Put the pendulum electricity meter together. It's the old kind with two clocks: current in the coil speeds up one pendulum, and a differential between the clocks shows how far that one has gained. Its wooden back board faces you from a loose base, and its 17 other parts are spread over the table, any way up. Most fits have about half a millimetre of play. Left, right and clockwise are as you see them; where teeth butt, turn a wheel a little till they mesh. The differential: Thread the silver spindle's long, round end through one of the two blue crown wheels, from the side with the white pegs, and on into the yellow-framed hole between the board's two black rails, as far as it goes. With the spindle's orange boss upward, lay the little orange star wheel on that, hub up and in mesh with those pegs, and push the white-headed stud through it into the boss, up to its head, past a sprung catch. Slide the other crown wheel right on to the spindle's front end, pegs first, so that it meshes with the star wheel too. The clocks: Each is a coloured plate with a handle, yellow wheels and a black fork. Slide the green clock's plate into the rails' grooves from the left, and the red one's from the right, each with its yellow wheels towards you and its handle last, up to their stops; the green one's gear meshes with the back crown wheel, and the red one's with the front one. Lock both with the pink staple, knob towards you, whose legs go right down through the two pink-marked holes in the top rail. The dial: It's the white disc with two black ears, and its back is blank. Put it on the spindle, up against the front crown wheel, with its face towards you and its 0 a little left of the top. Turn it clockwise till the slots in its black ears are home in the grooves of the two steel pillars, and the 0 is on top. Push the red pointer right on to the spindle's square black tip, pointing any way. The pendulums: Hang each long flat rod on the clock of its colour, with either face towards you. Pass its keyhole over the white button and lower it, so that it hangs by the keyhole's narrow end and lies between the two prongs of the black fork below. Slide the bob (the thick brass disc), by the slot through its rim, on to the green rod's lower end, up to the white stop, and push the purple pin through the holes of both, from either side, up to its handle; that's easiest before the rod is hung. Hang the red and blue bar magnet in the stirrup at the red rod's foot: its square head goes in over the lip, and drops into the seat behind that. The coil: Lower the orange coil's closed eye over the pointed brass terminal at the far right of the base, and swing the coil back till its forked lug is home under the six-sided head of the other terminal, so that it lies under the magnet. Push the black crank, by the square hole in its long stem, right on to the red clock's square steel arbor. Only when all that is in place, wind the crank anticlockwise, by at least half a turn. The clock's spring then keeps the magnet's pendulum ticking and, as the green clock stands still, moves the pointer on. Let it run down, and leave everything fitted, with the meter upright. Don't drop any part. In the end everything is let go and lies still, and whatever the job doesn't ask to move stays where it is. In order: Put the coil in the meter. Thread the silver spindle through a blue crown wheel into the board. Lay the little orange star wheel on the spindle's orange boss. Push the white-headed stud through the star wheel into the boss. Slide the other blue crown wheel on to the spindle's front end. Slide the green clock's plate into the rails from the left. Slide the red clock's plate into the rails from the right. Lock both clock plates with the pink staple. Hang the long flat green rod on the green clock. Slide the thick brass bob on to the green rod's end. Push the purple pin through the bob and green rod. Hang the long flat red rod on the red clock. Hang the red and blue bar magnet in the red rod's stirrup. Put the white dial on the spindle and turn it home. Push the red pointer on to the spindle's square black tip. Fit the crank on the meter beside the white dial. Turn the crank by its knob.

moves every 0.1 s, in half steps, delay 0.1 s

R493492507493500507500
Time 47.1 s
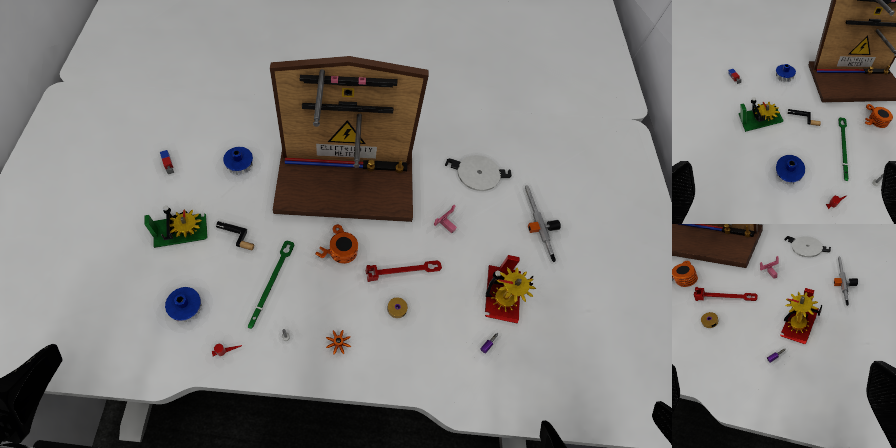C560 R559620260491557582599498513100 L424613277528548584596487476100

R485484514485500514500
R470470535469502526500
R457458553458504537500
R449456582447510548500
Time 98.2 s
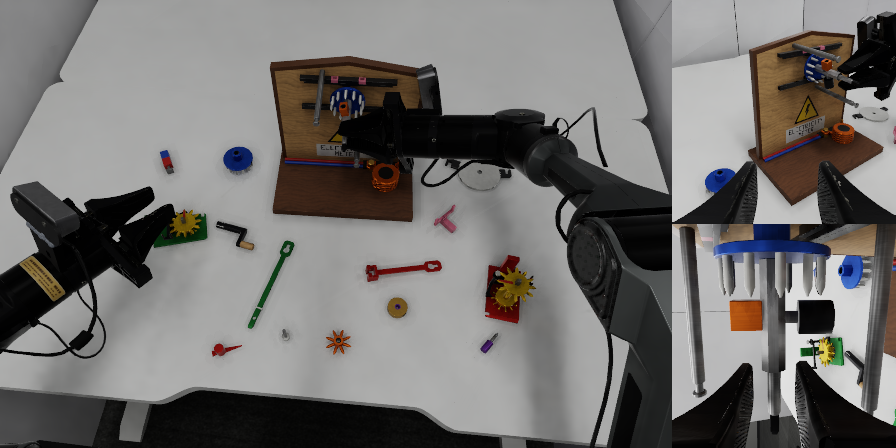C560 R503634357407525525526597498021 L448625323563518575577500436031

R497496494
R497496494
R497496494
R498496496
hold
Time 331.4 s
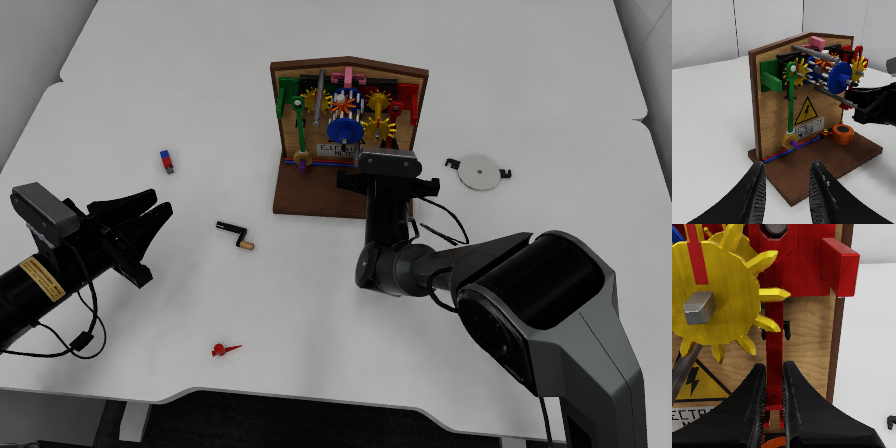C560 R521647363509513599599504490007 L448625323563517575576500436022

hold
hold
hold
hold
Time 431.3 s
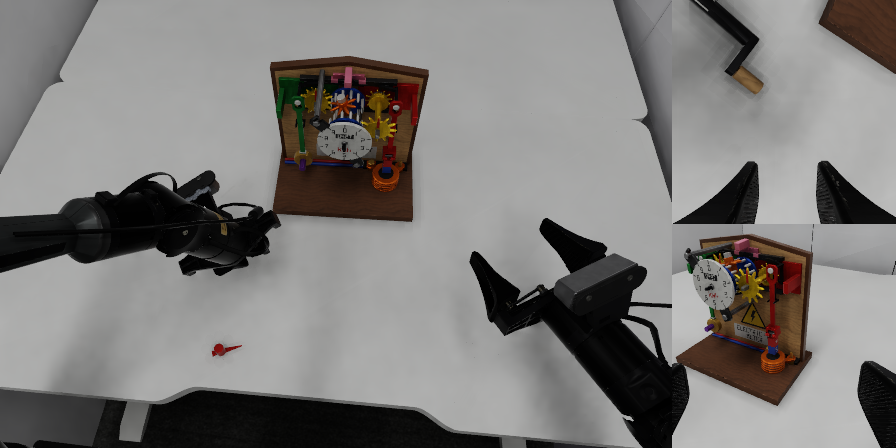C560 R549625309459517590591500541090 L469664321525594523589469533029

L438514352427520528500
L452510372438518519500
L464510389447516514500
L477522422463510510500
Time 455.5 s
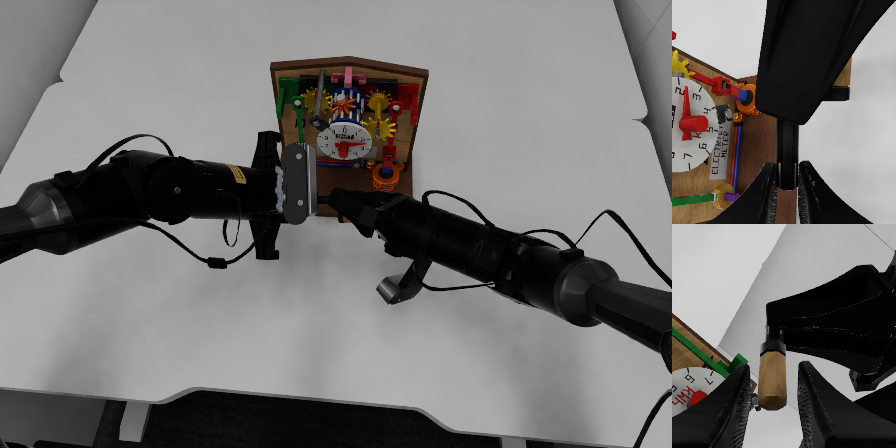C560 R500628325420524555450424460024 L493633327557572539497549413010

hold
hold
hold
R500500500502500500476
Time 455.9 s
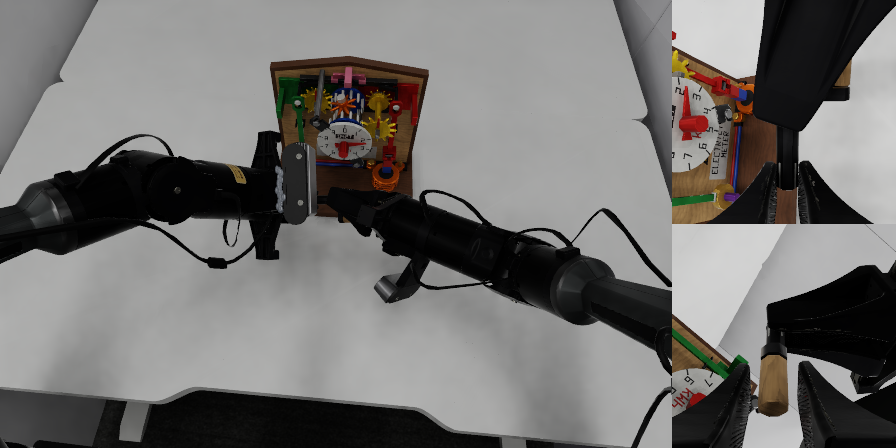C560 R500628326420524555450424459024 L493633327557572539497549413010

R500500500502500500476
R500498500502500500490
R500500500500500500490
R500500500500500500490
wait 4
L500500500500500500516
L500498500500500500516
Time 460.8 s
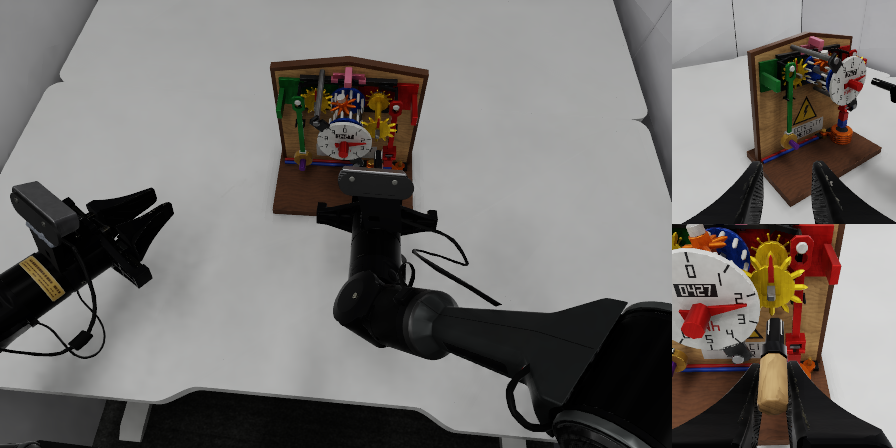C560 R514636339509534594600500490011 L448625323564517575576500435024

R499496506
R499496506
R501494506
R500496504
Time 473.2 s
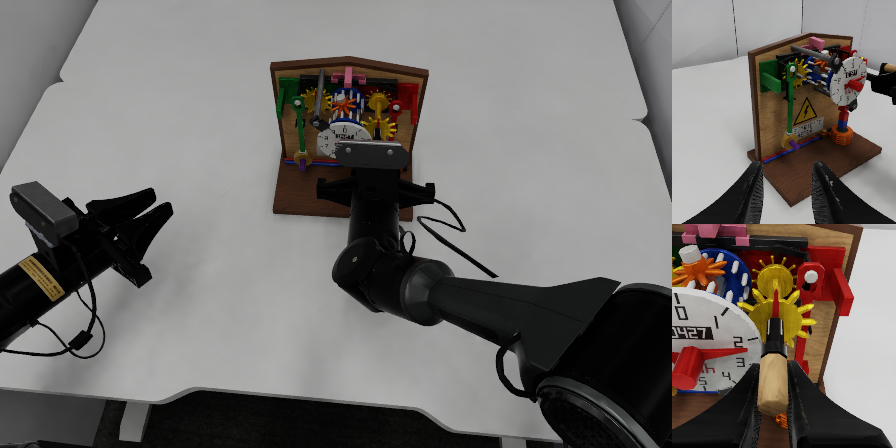C560 R514635348510534594600497491011 L448625323564517575576500435024

R502498504
R502500504
R502500504
R502500504
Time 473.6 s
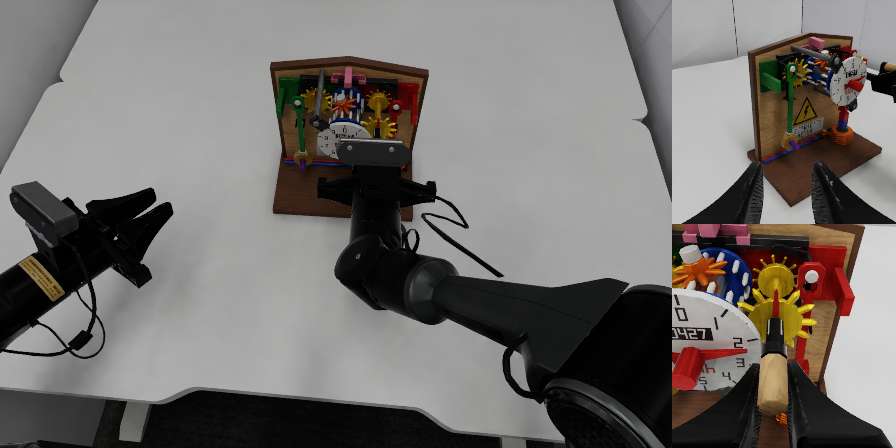C560 R514635348509535593600497492011 L448625323564517575576500435024

R502500504
R502500504
R502500504
R502500504
R502500504
R502500504
R502500504
R502500504
R502502504500498500490
R503504506502500500490
R503504508
R503504510504498500490
R503504510
R503504510
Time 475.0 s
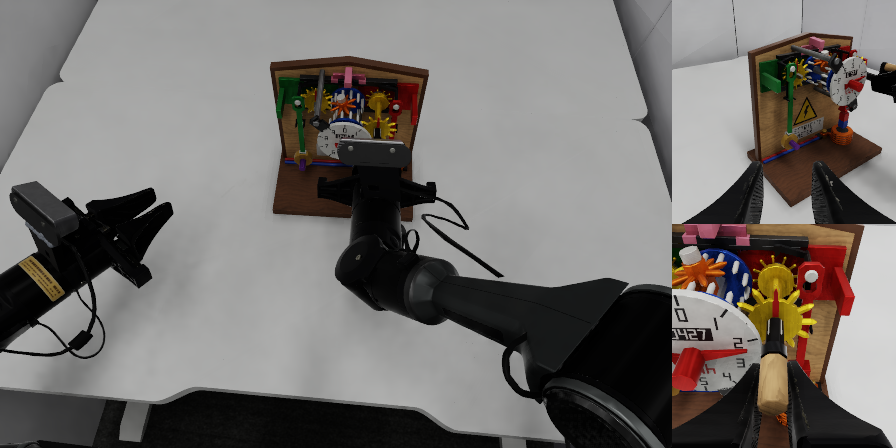C560 R514635348508535593600498492011 L448625323564517575576500435024

R503504510
R503502508
R503504508
R503504508
R503504508
R503504508
R503504508
R503504508
R503504508
R503504508
R503504508
R503502506
R503502506
R502502504
hold
R502502504
R502502504
R502502504500500496516
R502502504500500496516
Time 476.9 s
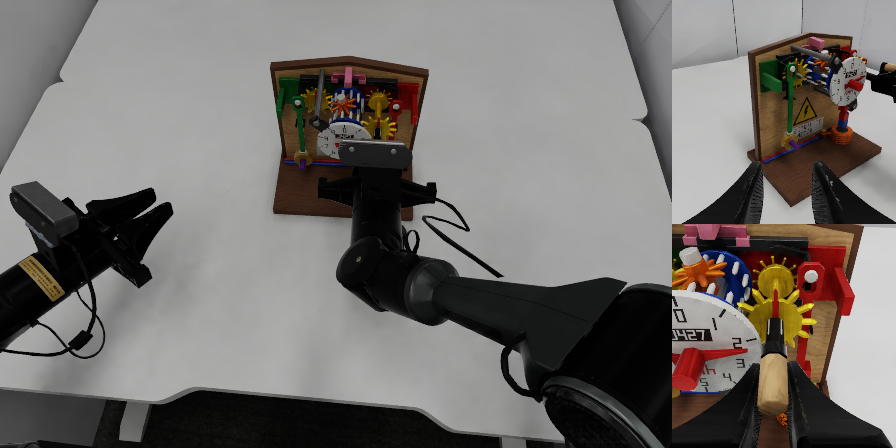C560 R514635348508534594600499492012 L448625323564517575576500435024

R502502504500500496513
hold
R498500496
R498500496
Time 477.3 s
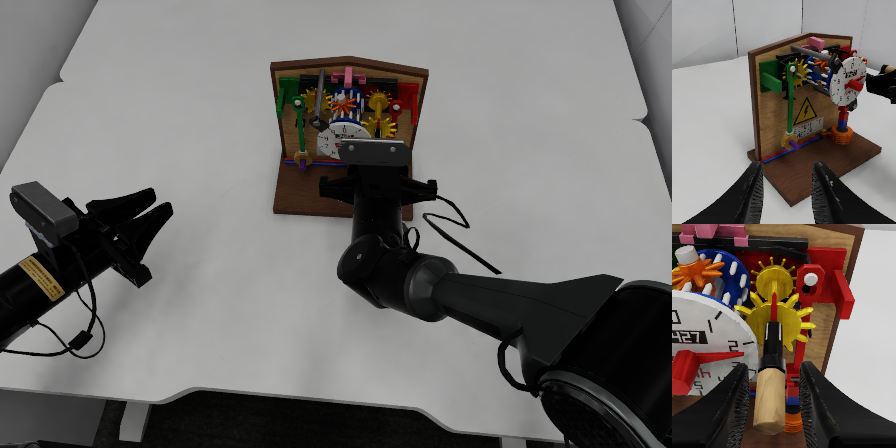C560 R515635349509534594600496492026 L448625323564517575576500435024

R498500496
hold
hold
hold
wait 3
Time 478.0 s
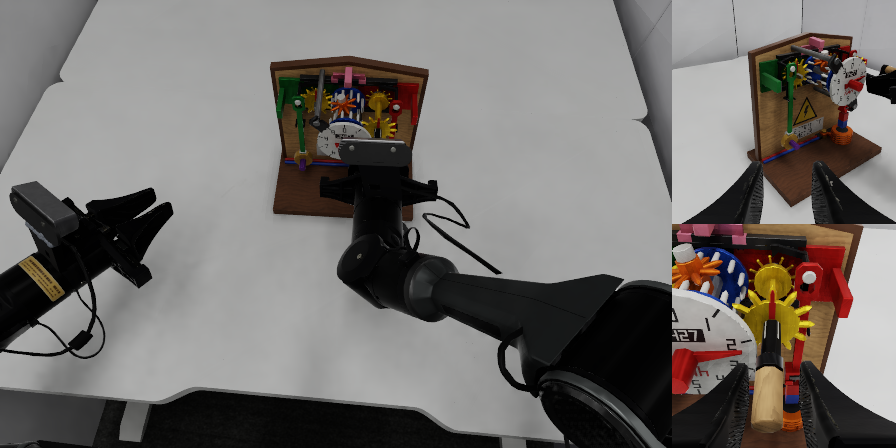C560 R515635349509534594600497492026 L448625323564517575576500435024

R499496490
R500494480
R501488468
R502482462500502502500
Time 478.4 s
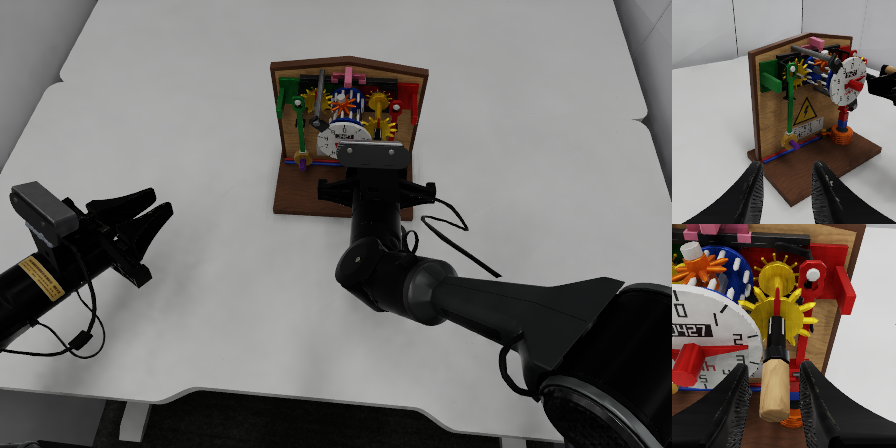C560 R514635347508534594600497492026 L448625323564517575576500435024

R501478458
R501474454502502504500
R505480473
R509484493500502502500
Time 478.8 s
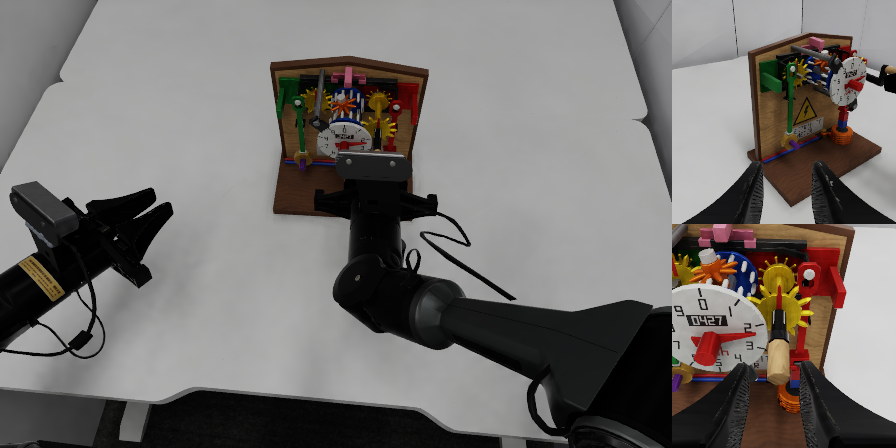C560 R513631341508534594600499492026 L448625323564517575576500435024

R510492503
R508494503
R506496503
R504496504
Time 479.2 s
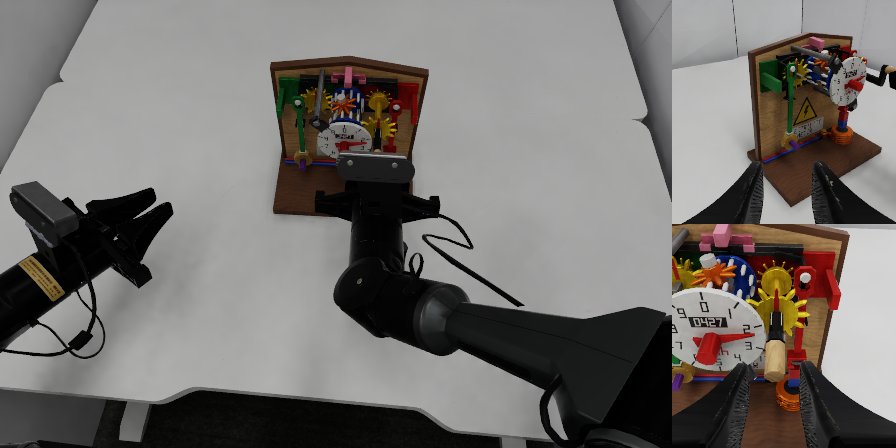C560 R514630340508534594600499492026 L448625323564517575576500435024

R504496504
R504496504
R502496504
hold
hold
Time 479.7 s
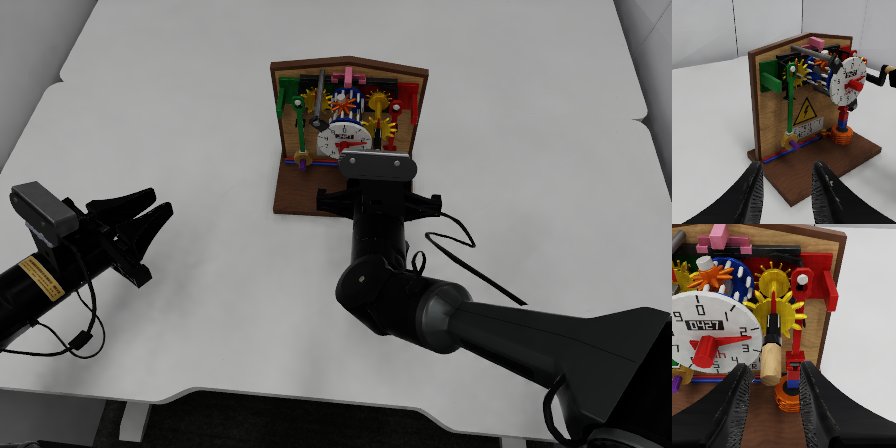C560 R514630341508534594600499491026 L448625323564517575576500435024

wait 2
R500502504
R499502510
R499504512
R498506514
R497510510500500498474
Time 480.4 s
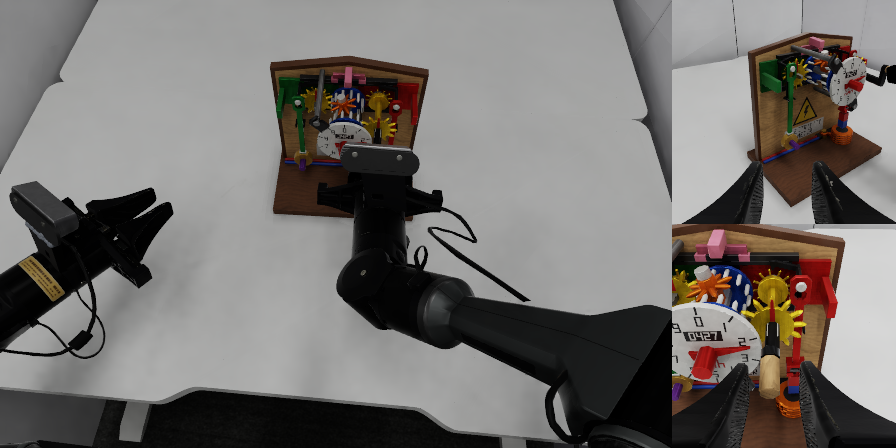C560 R515629342508534594600501491026 L448625323564517575576500435024

R496510504500498498474
R496508502500498498488
R498508502500500498491
R498508500500500498491
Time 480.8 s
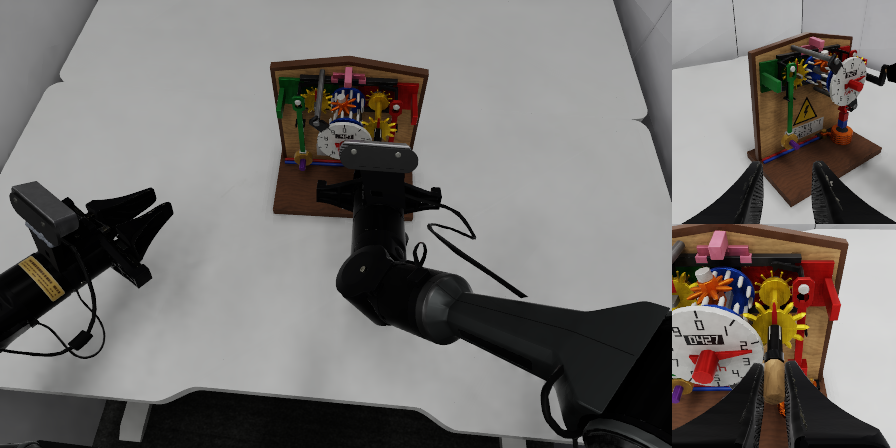C560 R514629343508534594600501491010 L448625323564517575576500435024

R498508502500500498491
R498508500
R500508500
R500508502
R500506502
R500506500
R500506500
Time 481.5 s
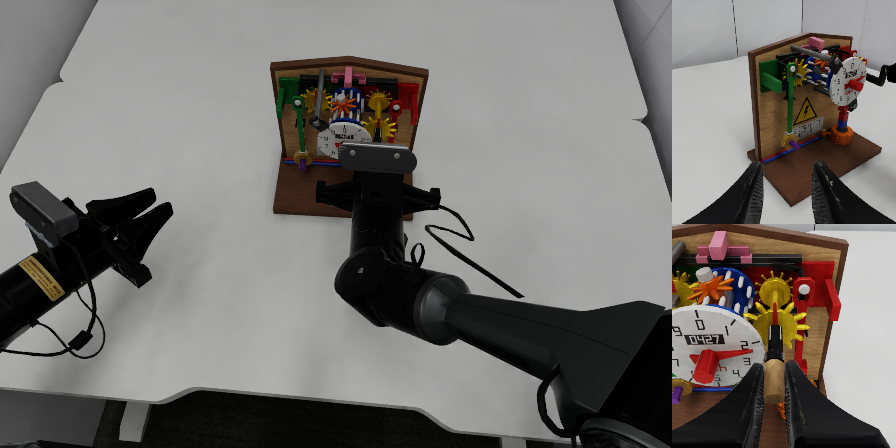C560 R514629343508533594600500491010 L448625323564517575576500435024

R500506502
R500506500
R500506500
R500506500
R500506502
R500506502
R500506500
R498504504
R499500508
R495502507
R490502505
R489502505
R489502505
R487504505
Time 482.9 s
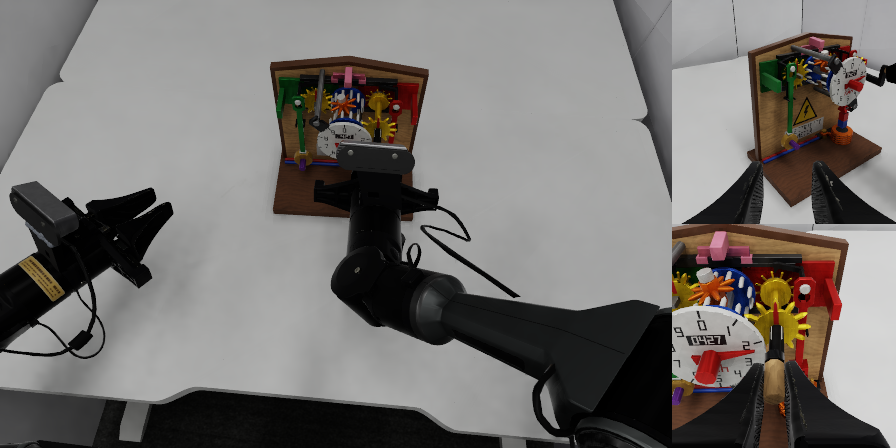C560 R513629343509533594599501490010 L448625323564517575576500435024

R487504505
R487506505
R487506505
R489506505
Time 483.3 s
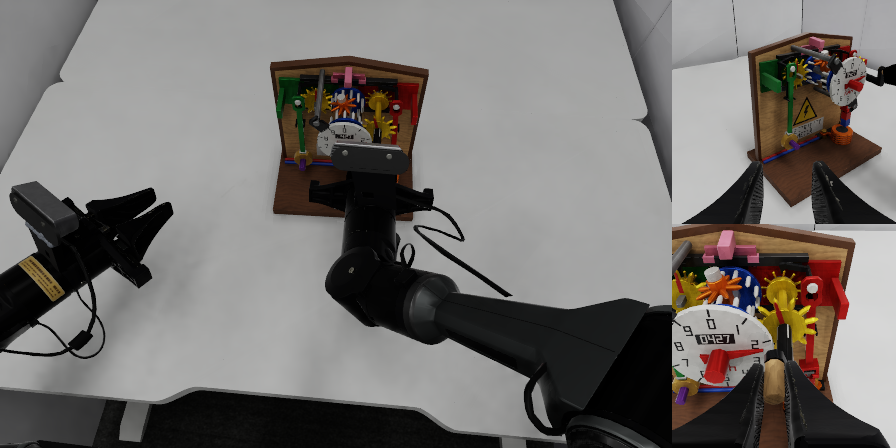C560 R512630343509533594600501490010 L448625323564517575576500435024

R489506505
R490506505
R492508505
R492508505
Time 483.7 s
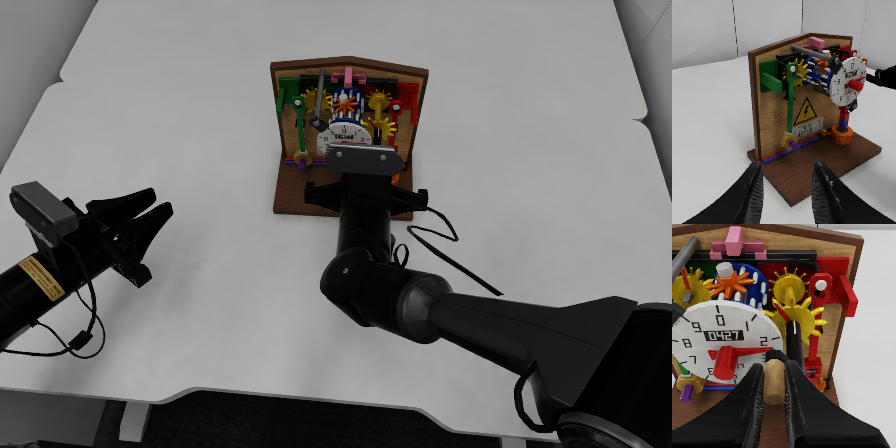C560 R511630343509533594600501491010 L448625323564517575576500435024

R492506505
R492508505
R494506505
R494506505
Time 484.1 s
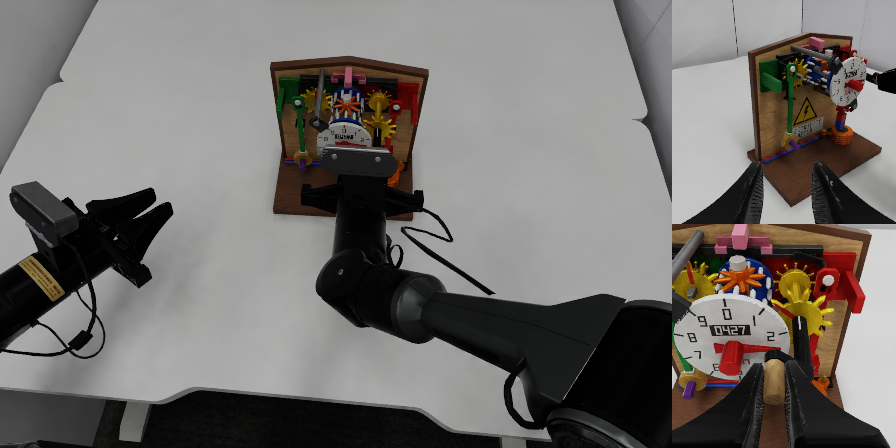C560 R509632343508533594600500491010 L448625323564517575576500435024

R496506504
R496506504
R496506504
R496508504
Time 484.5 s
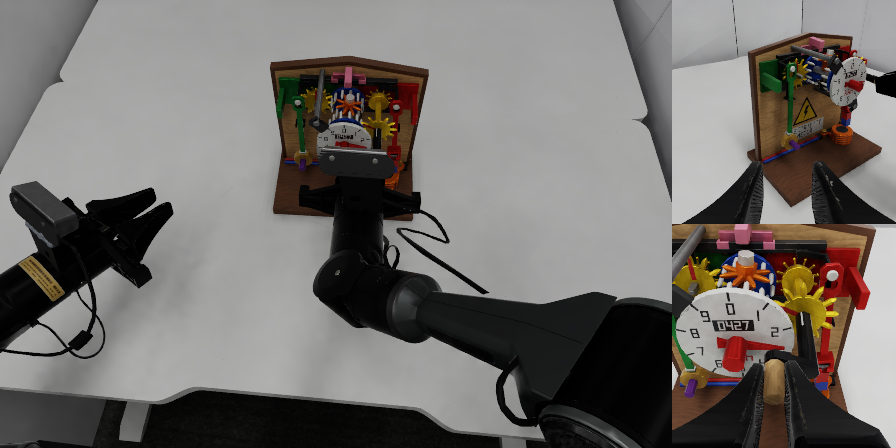C560 R509633343509534594600500491010 L448625323564517575576500435024

R496508504
R496508504
R496508502
R498506502
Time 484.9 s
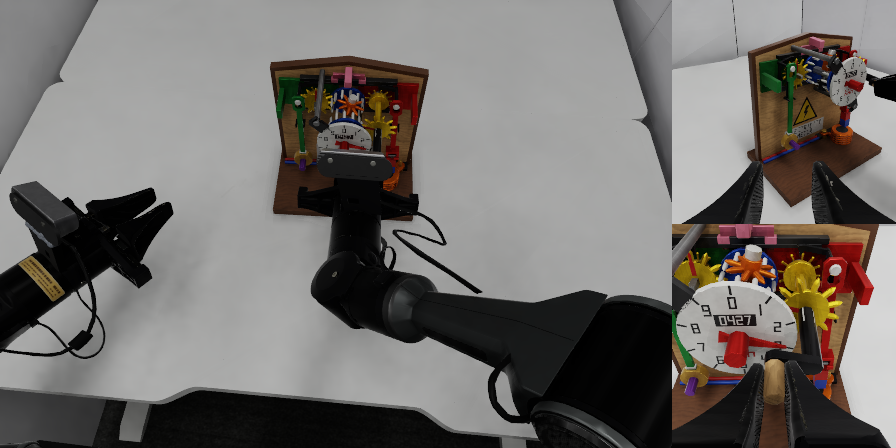C560 R508634344509534594600500491010 L448625323564517575576500435024

R498504502
hold
hold
hold
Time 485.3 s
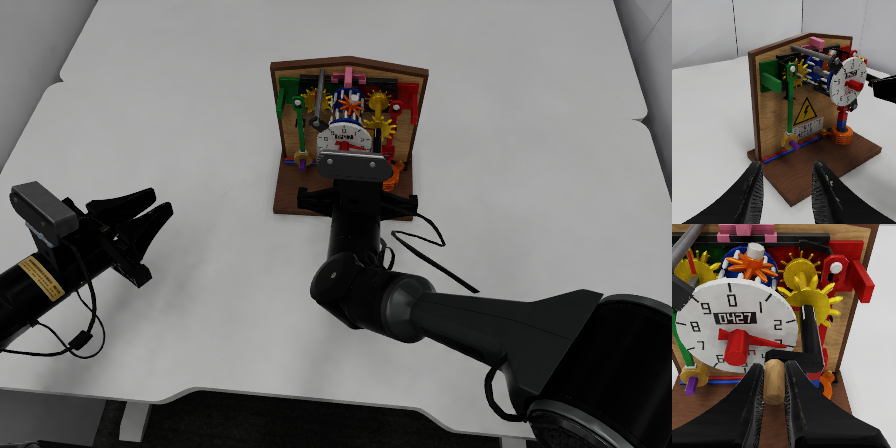C560 R508634344509533594600500490010 L448625323564517575576500435024

hold
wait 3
R500506504
R502512504
R504514504
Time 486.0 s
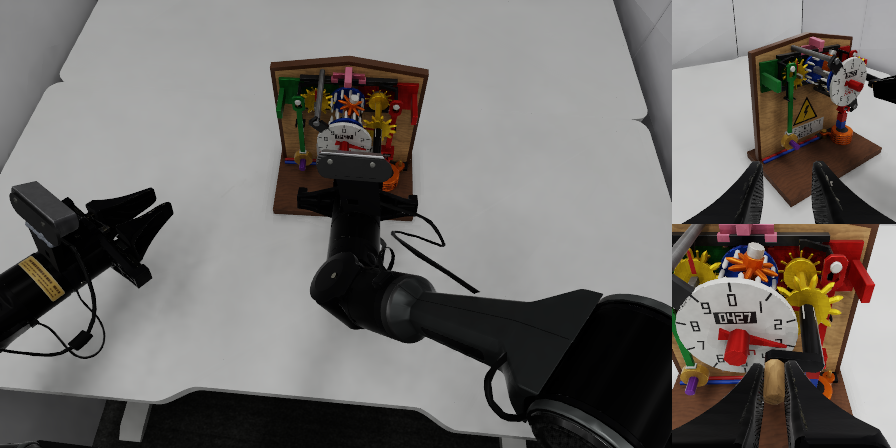C560 R508634344509533594600501490010 L448625323564517575576500435024

R504514504
R504512504
R506512503
R506514503
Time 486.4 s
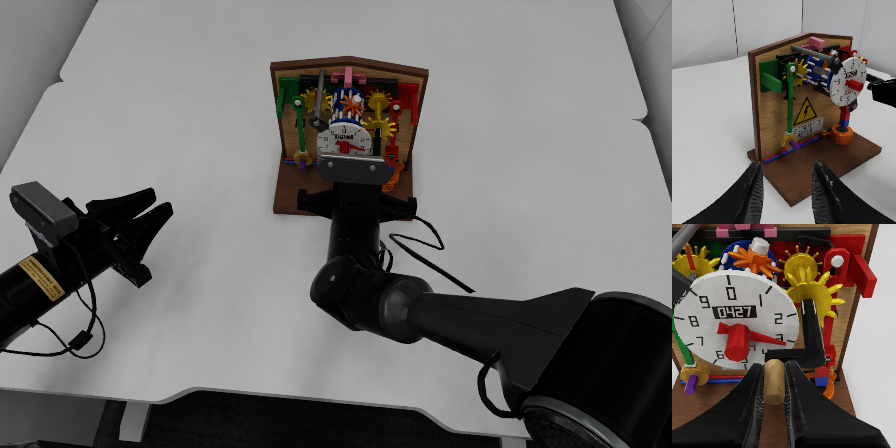C560 R508635344509533594600501490010 L448625323564517575576500435024

R506516503
R508516503
R508516503
R508516503
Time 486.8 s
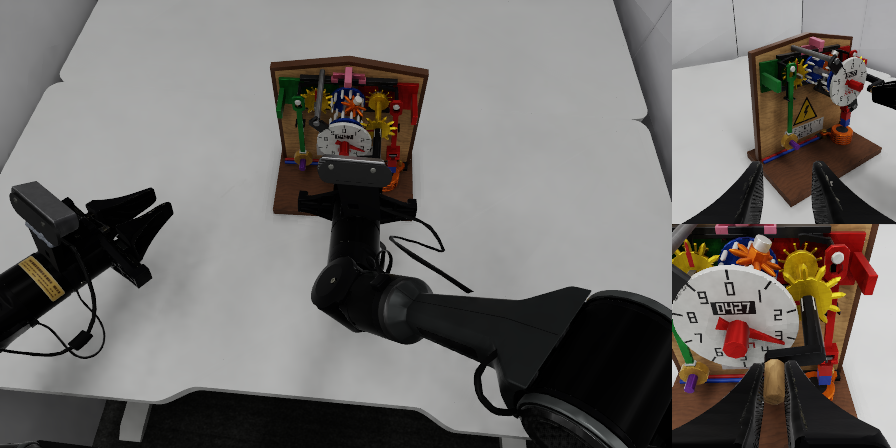C560 R508636344508533594600502491010 L448625323564517575576500435024

R510516503
R510518503
R512518503
R514518502
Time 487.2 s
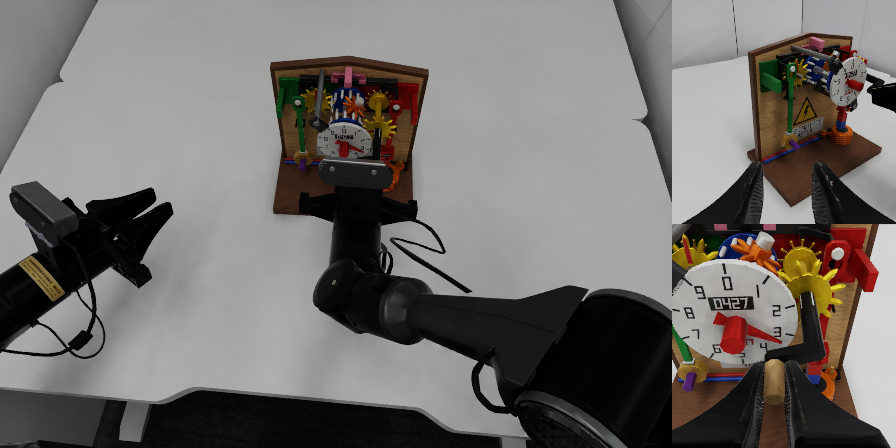C560 R509637344508532594600502491010 L448625323564517575576500435024

R514518502
R516518502
R516518502
R518518502
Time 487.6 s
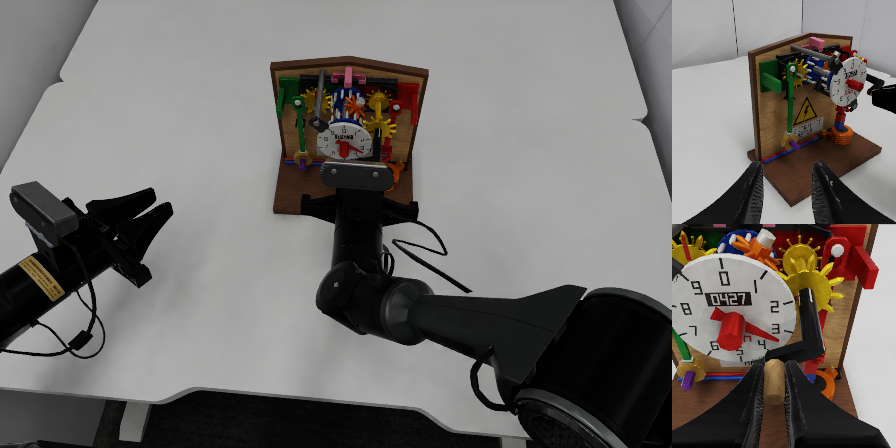C560 R509638344507532594600502492010 L448625323564517575576500435024

R518518502
R520518502
R522516502
R524516501
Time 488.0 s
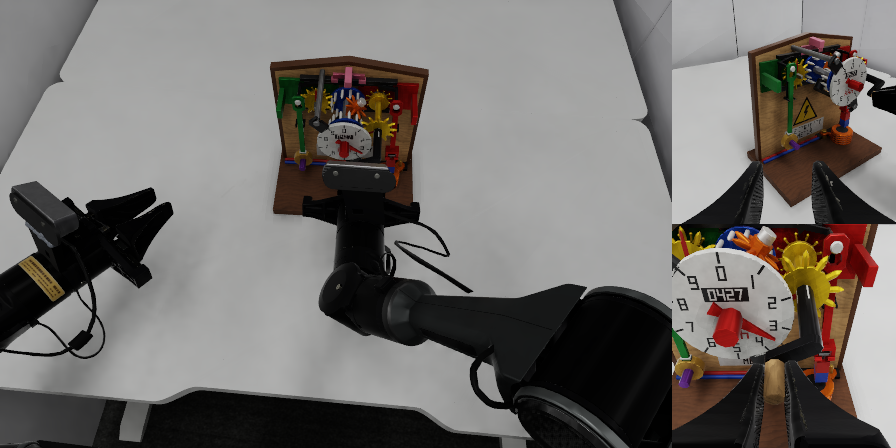C560 R509638344507532595600501492010 L448625323564517575576500435024

R524516501
R524514501
R526514501
R524514501
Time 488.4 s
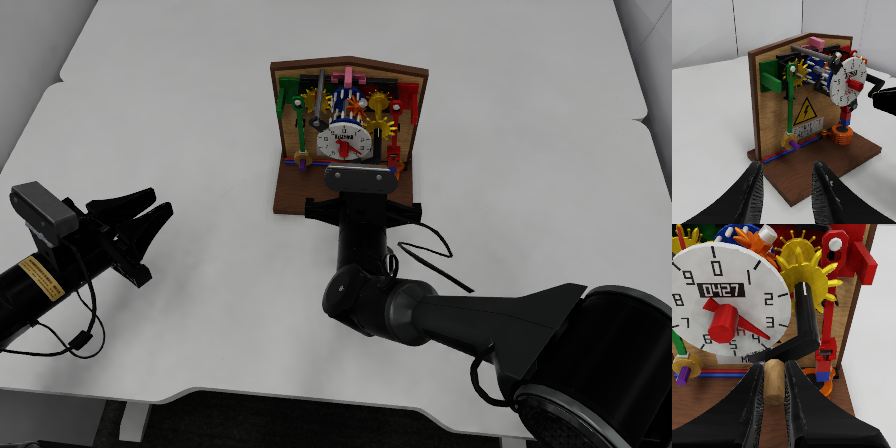C560 R510639344506532595600501493010 L448625323564517575576500435024

R524512501
R522510502
R522510502
R522510502
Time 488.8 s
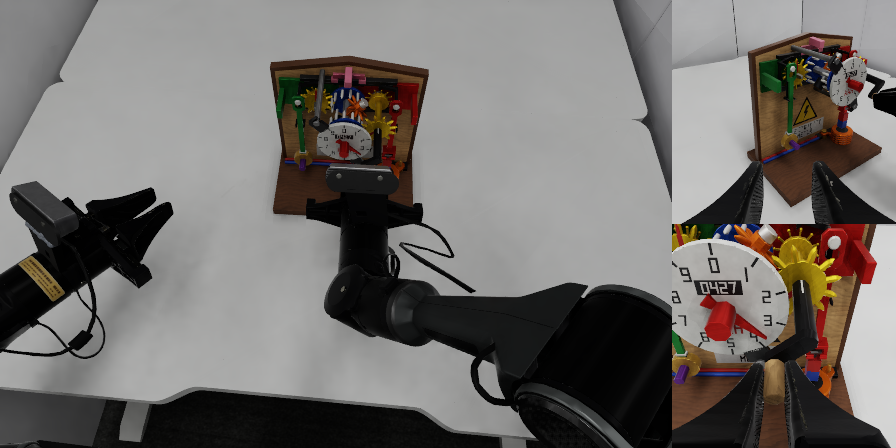C560 R510639344506532595600500493010 L448625323564517575576500435024

R522510502
R522510502
R522510502
R522510502
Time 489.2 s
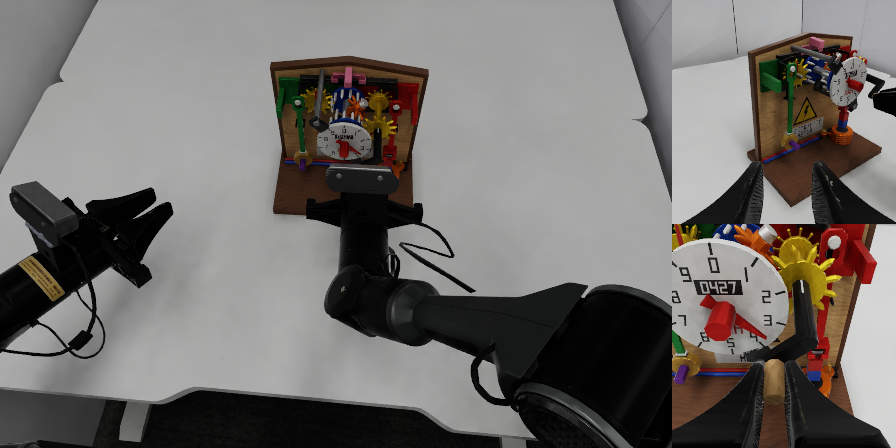C560 R510639344506532595600500493010 L448625323564517575576500435024

R522510502
R522510502
R522510502
R522510502
R516508500
R512506501
R506502501
R506502501
R508504501498504500523
R508504499498502500523
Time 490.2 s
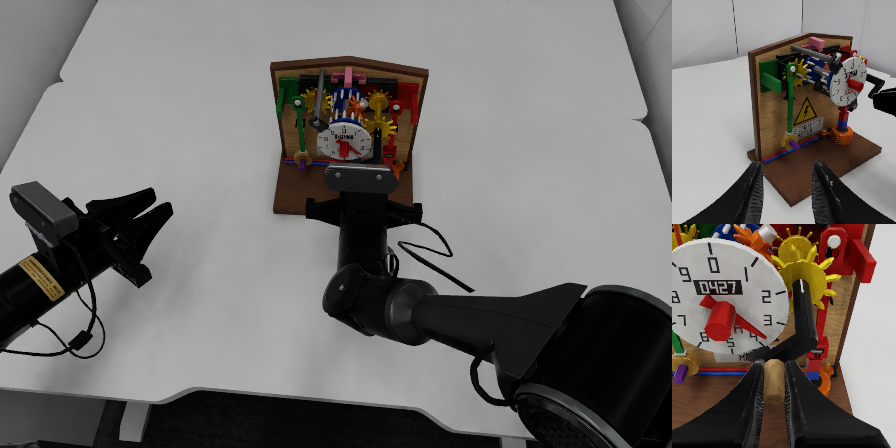C560 R510639344507532594600500493012 L448625323564517575576500435024

R508504499498502500517
R504496498
R502494496
R502494496
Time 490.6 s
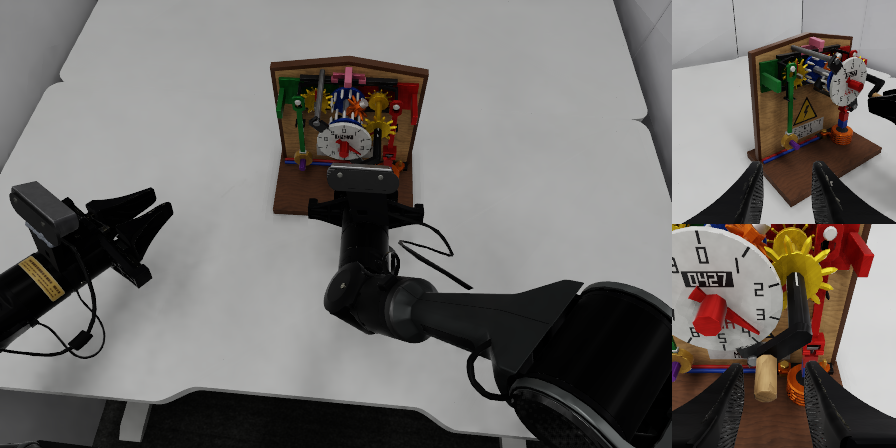C560 R511641344508533594600499492031 L448625323564517575576500435024

R502494498
R502496498
R502496498
hold
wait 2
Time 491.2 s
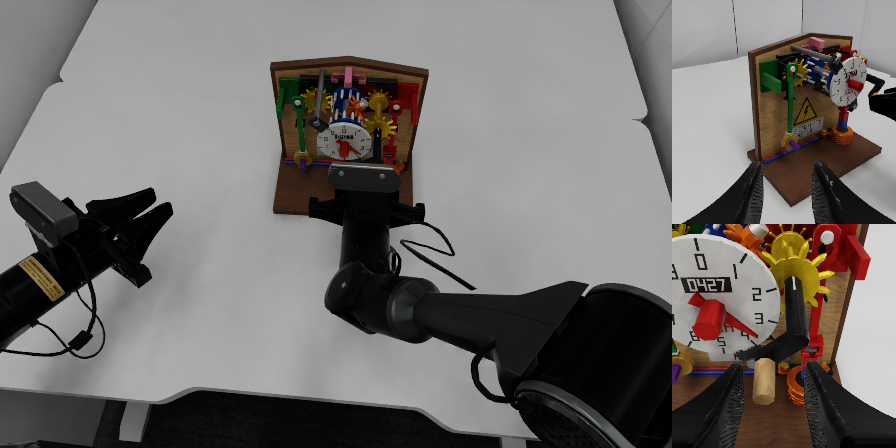C560 R511640344508533594600500491031 L448625323564517575576500435024

hold
R494502499
R490502499
R492502499500500500469
R492500499500500500469
R492498501500500500483
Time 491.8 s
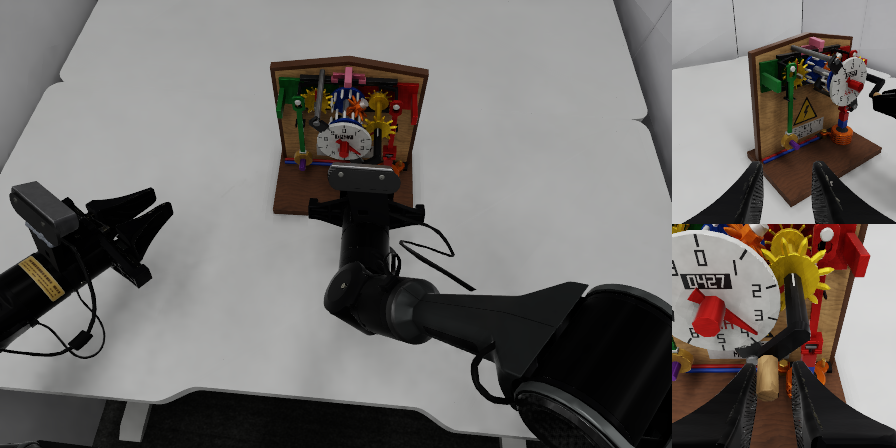C560 R511640344508534594600500492014 L448625323564517575576500435024

R498502502500502500491
R498500504500500500491
R498500504502500500491
hold
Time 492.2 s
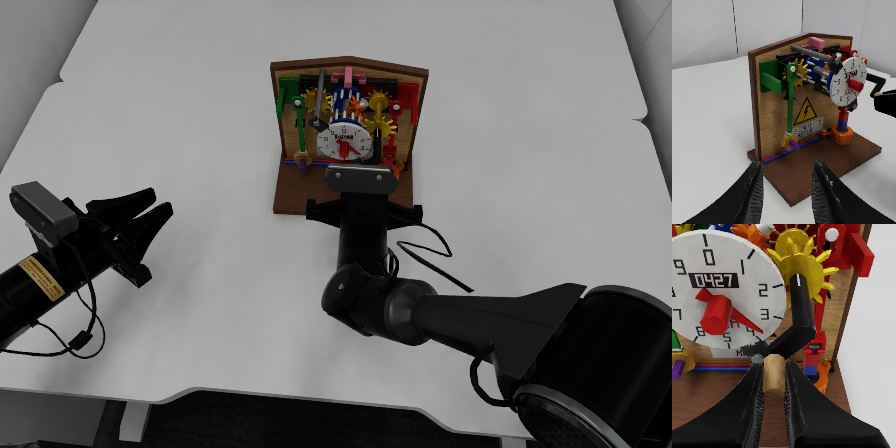C560 R510640343508534594600499492010 L448625323564517575576500435024

hold
hold
hold
R502498502
R504496504500500500491
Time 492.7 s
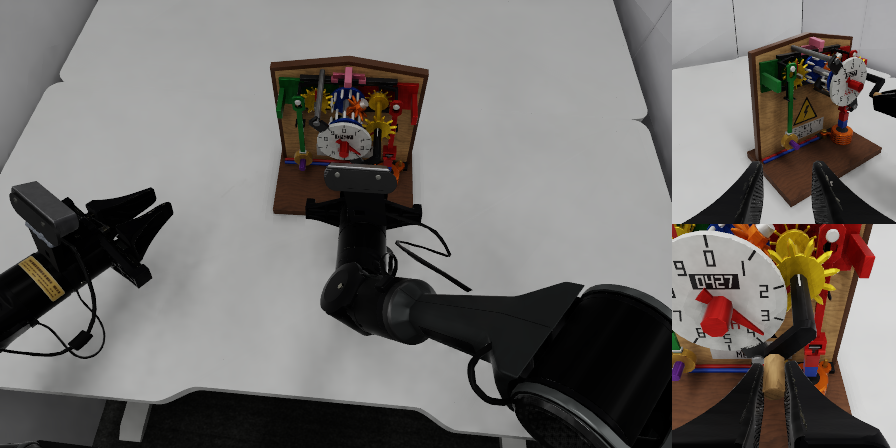C560 R510640344508534594600499492010 L448625323564517575576500435024

R506498503
R508500503
R510500503
R512502501
R514504500
R514504502
R516504502
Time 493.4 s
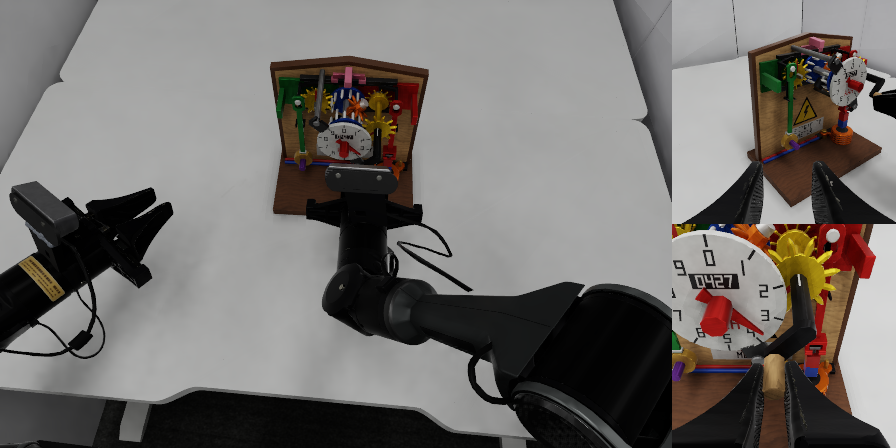C560 R510640344508533594600500492010 L448625323564517575576500435024

R518504502
R520506500
R522506500
R524506501
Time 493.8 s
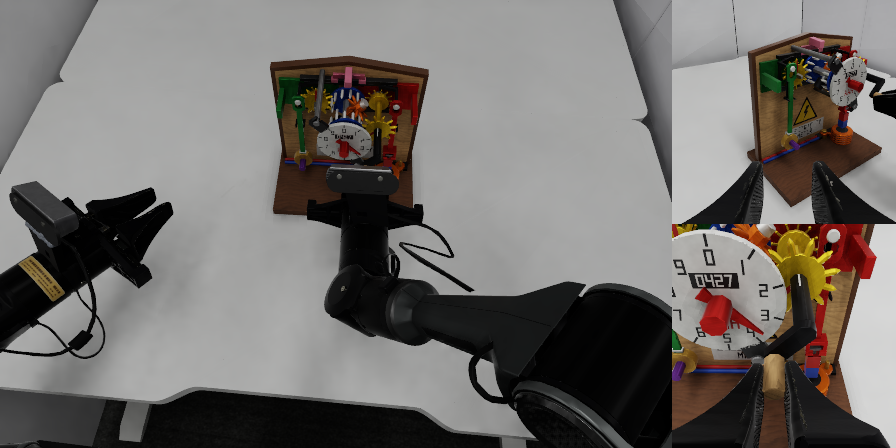C560 R511640344507533594600500493010 L448625323564517575576500435024

R526506501
R528506501
R530506501
R532506501498506500491
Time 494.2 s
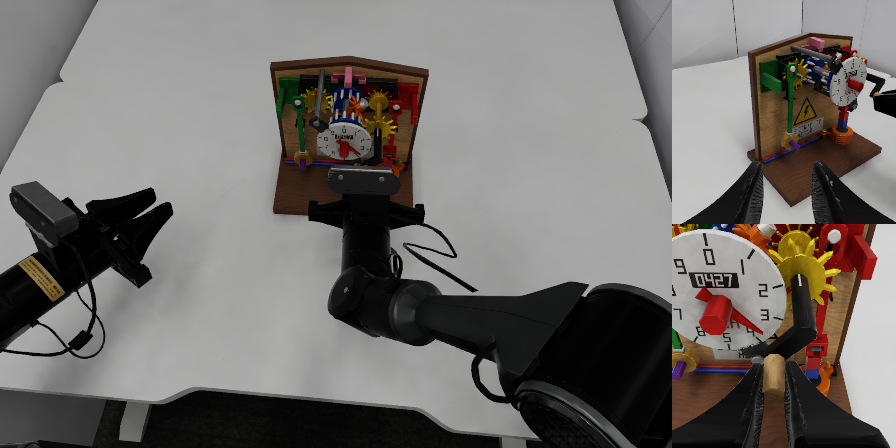C560 R511640344505532594600500494010 L448625323564517575576500435024

R534506500498506500491
R536506500498506500491
R538506500498508500491
R538504500498508500491
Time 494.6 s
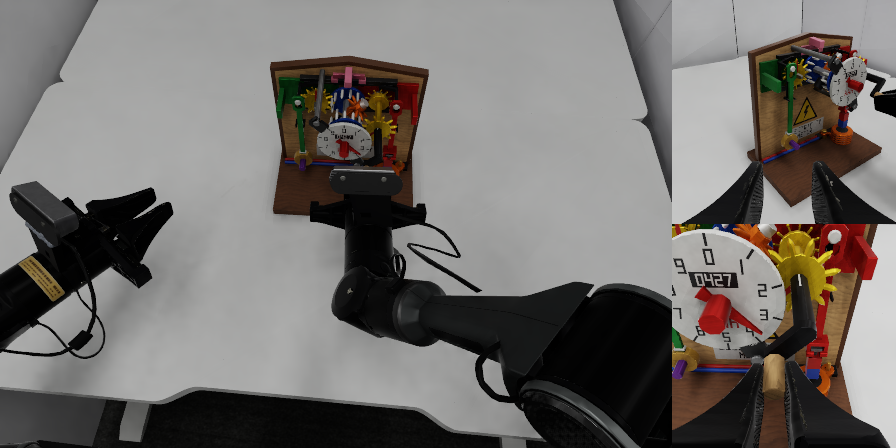C560 R511640344504532595600500496010 L448625323564517575576500435024

R540504500498508500491
R542502499498510500491
R542502499498510500491
R544500499498510500491
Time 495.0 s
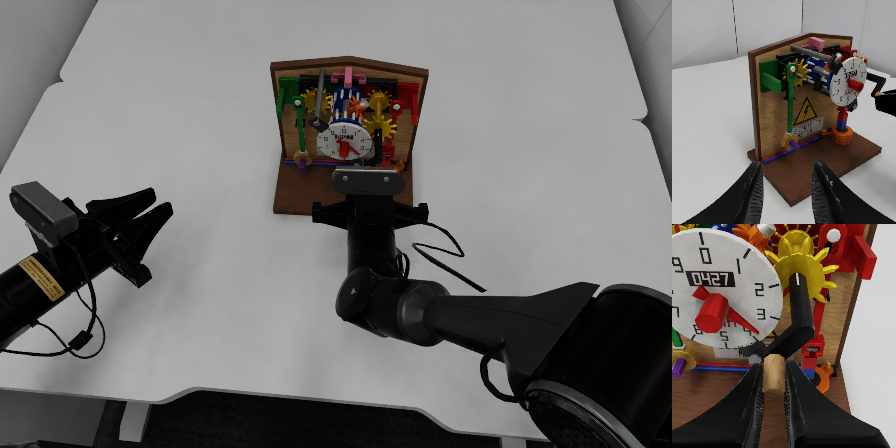C560 R511640343503533594600500497010 L448625323564517575576500435024

R544500499498510500491
R546498499498512500491
R546496499500512500491
R544494499500512500491
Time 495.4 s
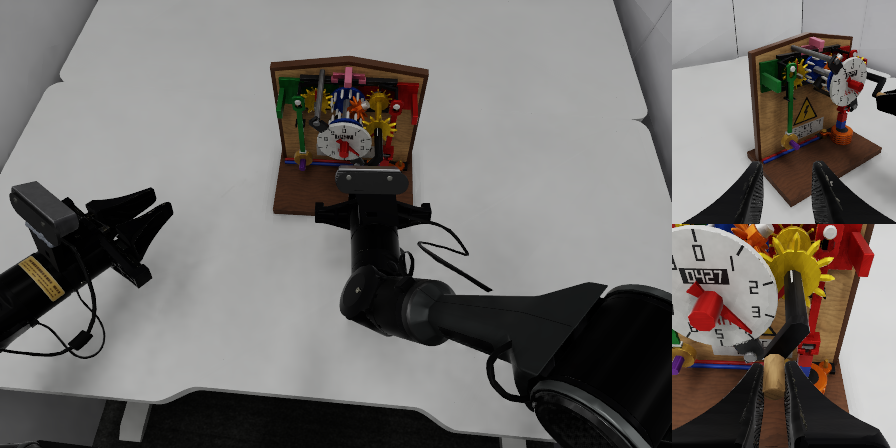C560 R512641343503534594600500497010 L448625323564517575576500435024

R544492499502512500491
R544490499502512500491
R546488499502512500491
R544488499502512500491
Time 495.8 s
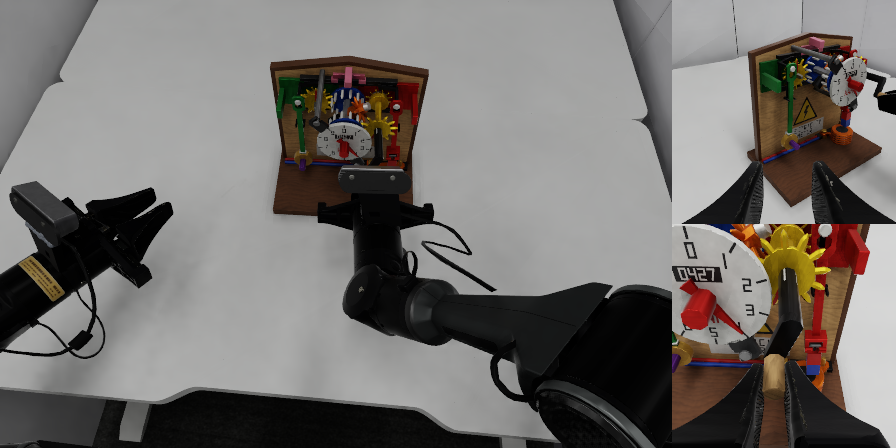C560 R513641343503535594600500497010 L448625323564517575576500435024

R540486500502510500491
R538486500504510500491
R536486500504510500491
R536486500504512500491
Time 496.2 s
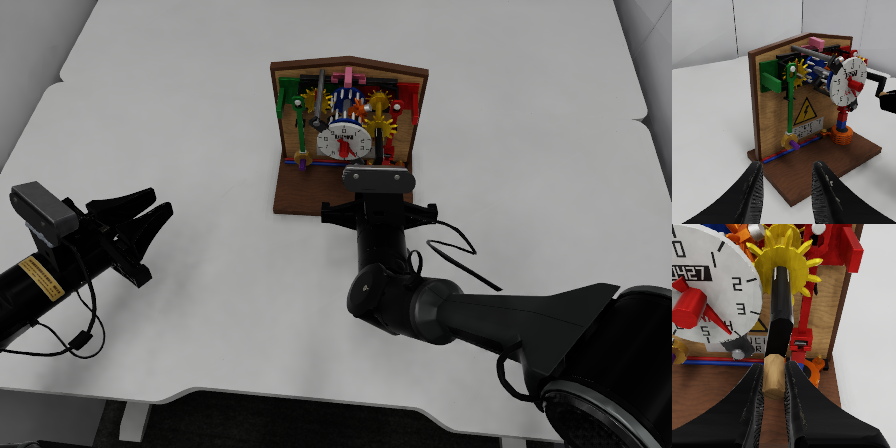C560 R514641343503536593600500497010 L448625323564517575576500435024

R534486500504510500491
R530486501504510500491
R522488502504508500491
R512490503504506500491
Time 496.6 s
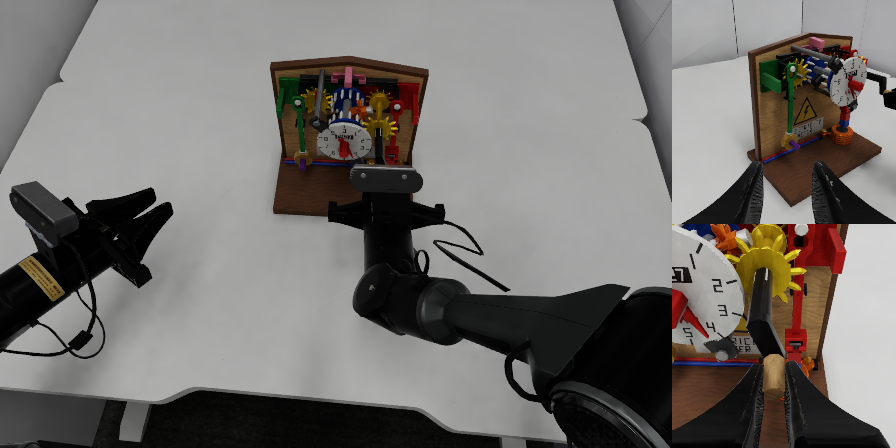C560 R517640343506535593600499494010 L448625323564517575576500435024

R504492504
R502496502
R500496502
R500496502
